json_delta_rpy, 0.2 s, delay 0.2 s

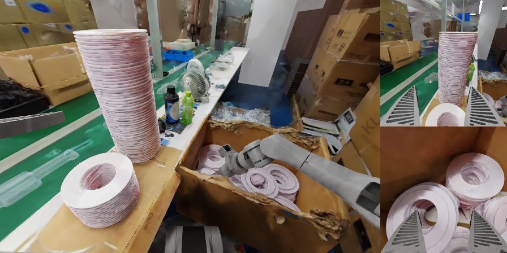R 391 -126 -139, 39 26 -88, 51 -86 -3, 119. L 123 330 385, 93 0 -36, 0 -100 2, 119. Base. Camera -113 25 543, 81 -1 -59, 0 -100 2

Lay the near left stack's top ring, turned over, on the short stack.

{"right": {"position": {"x": 0.0, "y": -2.0, "z": -0.2}, "rotation": {"roll": -0.1, "pitch": 0.0, "yaw": -0.1}}}
